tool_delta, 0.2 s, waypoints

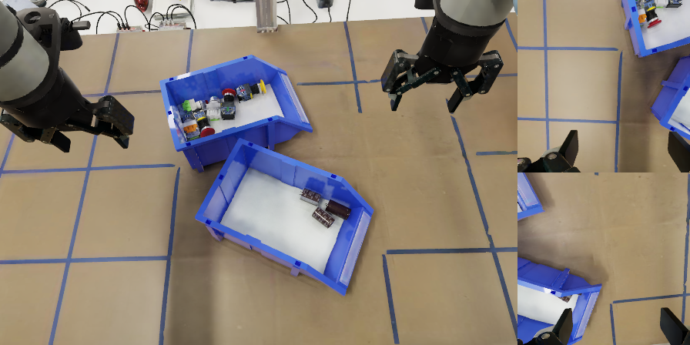R 242 466 319, 0 99 -14, 100 -1 -8, 87. L -269 428 244, -1 100 5, 100 0 5, 88. Camera 766, -5 91 41, 100 5 0

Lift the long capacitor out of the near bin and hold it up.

R497498503500501501476
